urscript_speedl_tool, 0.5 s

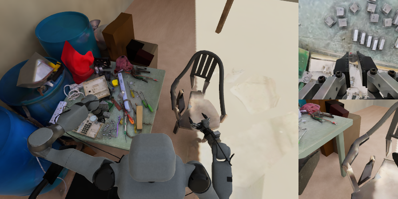R 317 1026 513, -28 27 92, 95 -2 30, 100. L -377 1155 522, 0 100 -1, 0 -1 -100, 11. Camera 1207, -1 85 53, 100 1 0

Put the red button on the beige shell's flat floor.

speedl(in_tool([0.000, 0.000, 0.000, 0.00, 0.00, 0.00]), a=5) # right
rq_move(0) # right
speedl(in_tool([-0.112, 0.041, 0.006, 0.01, 0.00, 0.14]), a=5) # left
rq_move(255) # left
